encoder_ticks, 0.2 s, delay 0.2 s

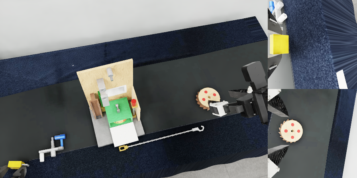R joints -9 -63 30 -96 -70 38 -11, 485 -379 86, 51 10 -85, 19 -98 0, 83. L joints -18 59 -63 -75 -117 -3 -4, 412 388 38, 61 -15 -77, 25 97 1, 44. Camera 151 24 1007, 43 -10 -90, -22 -97 0
1947,1326,2394,952,1254,2482,1923,83,1846,2723,1333,1191,722,2011,2007,44

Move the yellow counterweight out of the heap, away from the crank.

1947,1326,2394,952,1254,2482,1923,84,1844,2718,1332,1201,720,2018,2010,0
